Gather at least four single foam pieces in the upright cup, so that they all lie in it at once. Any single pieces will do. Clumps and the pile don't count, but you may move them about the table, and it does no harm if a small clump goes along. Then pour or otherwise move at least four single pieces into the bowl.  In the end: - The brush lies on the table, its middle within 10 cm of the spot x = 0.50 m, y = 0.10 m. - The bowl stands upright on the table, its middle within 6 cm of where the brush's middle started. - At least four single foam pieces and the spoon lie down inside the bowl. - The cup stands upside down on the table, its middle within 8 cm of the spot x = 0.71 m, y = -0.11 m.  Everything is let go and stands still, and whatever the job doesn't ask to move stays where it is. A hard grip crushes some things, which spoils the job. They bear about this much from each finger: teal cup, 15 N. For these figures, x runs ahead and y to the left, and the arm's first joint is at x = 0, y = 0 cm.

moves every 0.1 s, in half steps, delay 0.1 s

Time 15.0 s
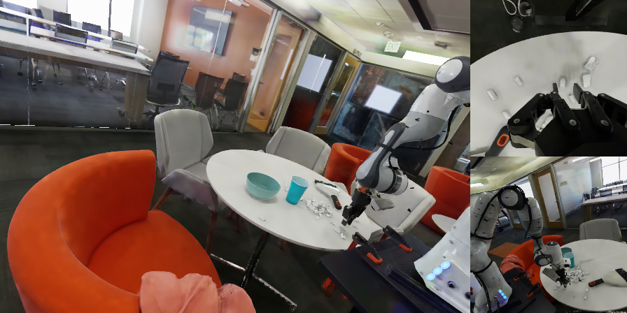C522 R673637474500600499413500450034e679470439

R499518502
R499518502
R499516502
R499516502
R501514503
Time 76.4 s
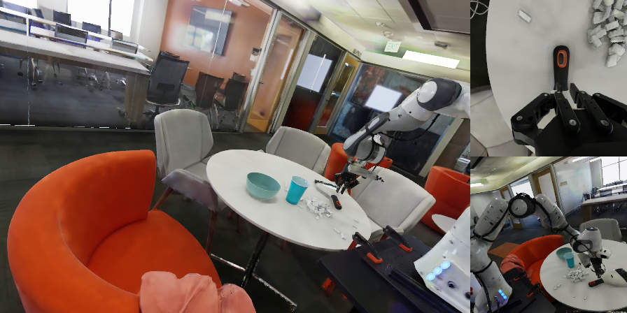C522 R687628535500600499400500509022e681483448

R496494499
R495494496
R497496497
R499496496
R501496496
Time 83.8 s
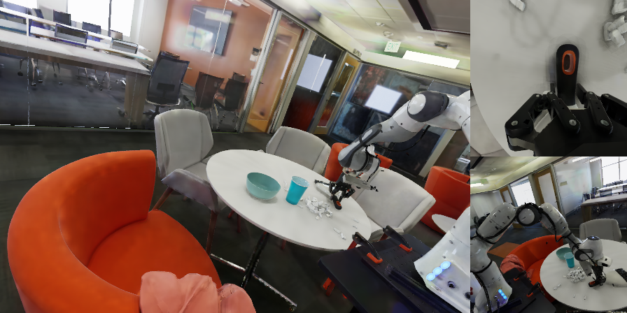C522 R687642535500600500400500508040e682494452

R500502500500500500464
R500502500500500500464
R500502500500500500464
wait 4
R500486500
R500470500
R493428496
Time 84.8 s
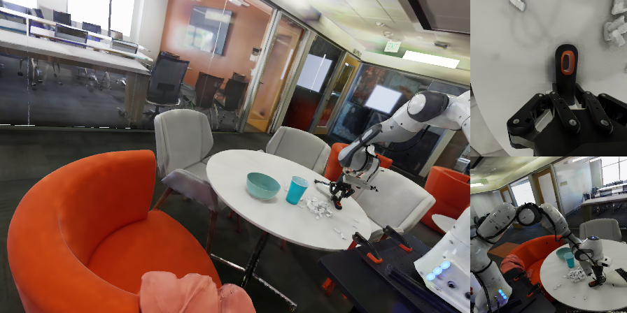C522 R687642535500600500400500508036e682493452

R487388489
R461366466498512499490
R438358444498524499490
R414382417499536497490
R398408399499544497490
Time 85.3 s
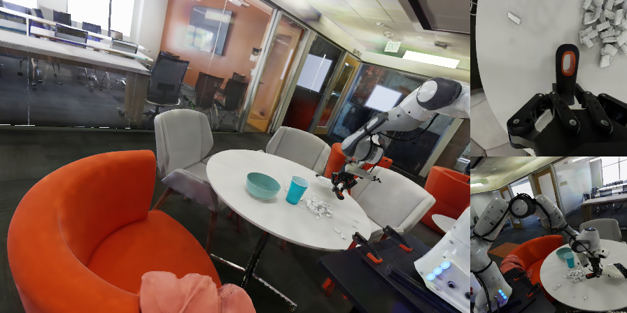C522 R681626533498600500401498513036e679482447

R391430389499548496490
R393444391501550496490
R397448397502550494490
R400446402504550495490
R402444407506552496490
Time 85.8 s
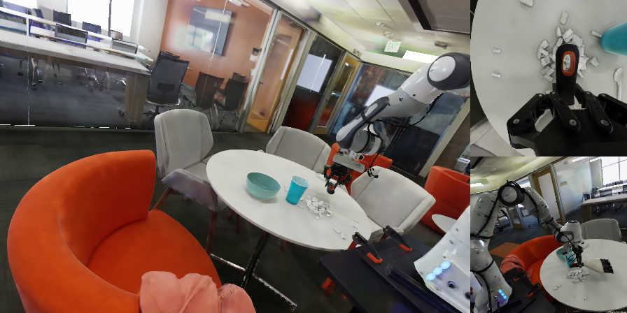C522 R658616513499600497408500539036e667467434

R400444408505552497490
R399444410505552497490
R398444412507552498490
R396444413507552498490
R396444413507552498490
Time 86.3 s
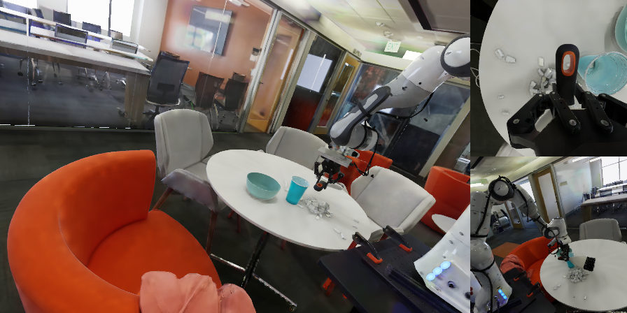C522 R636610495500600497423502564036e657459421

R393444414507550498490
R393446414506550500490
R395446415504550499490
R395446415504550499490
R397446418503550497490
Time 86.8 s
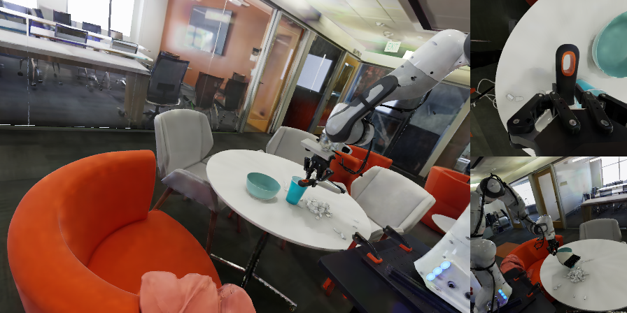C522 R613603477499600498445501583036e651453407

R397446418503550497490
R396464419503554497490
R398482420503558497490
R420534442503544497490
R438578463504528495490
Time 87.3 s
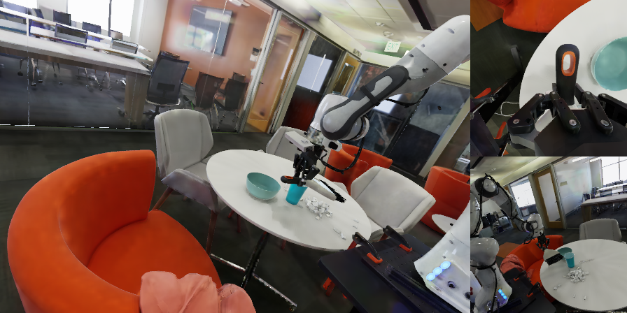C522 R592598458498600498473501596036e647451398

R463624492503516497490
R476654515505510497490
R482670528505508497490
R483674532504504499490
R481650534
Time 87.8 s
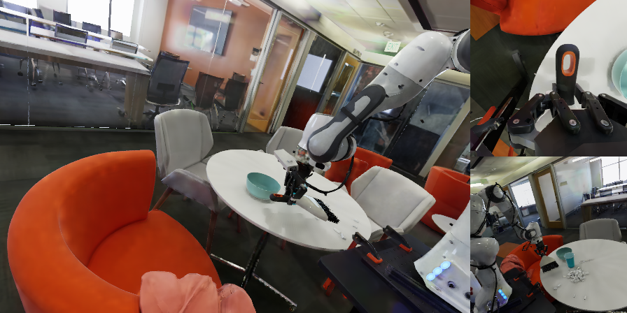C522 R589619451501600498481502598036e635461400

R477626530
R474590529
R472562527
R473538525
R474524521
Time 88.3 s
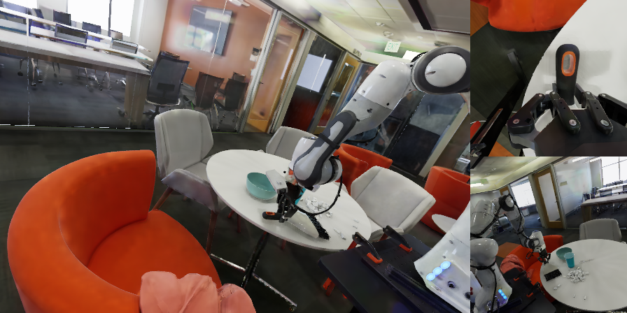C522 R589638452502600499482502598036e625476408

R477514520
R479510518
R481510519
R482510517
R484510518
R484510518
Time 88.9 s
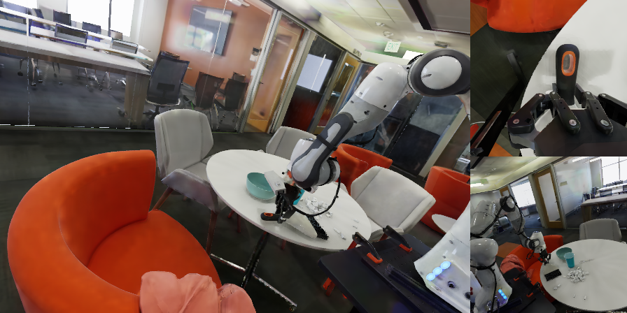C522 R588640453502600499482502598036e624478409

R486510517
R490508511
R494506506
R497502503
hold
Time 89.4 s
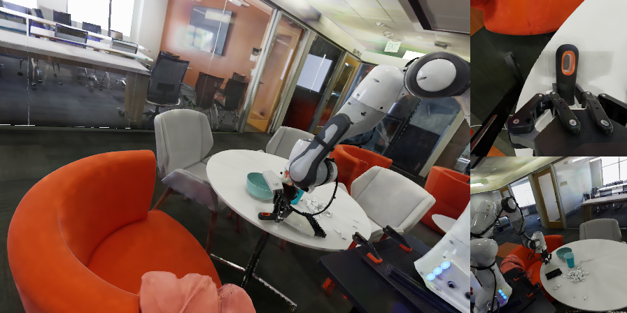C522 R586641455500600500482500598036e624479410

hold
R501496498
R501496496
R501498496
R501498496
R501498496
R501498496
R501498496
R503496497
R503498499
R503498499
R503498499
R503498499
R503498499
R503498499501500498520
R503498499501500498520
R503498499501500498520
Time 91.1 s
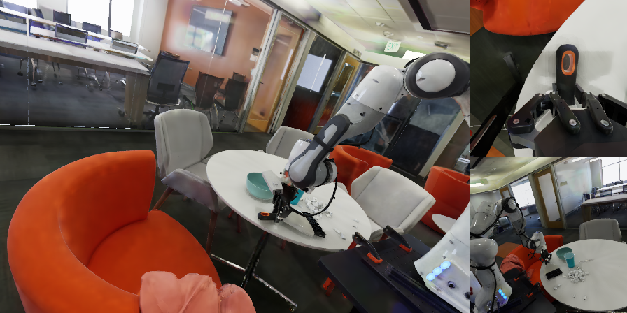C522 R586641455500600500482500598040e624480410

R503498499501500498513
R503496499
R504496501
R504496501
R502496501
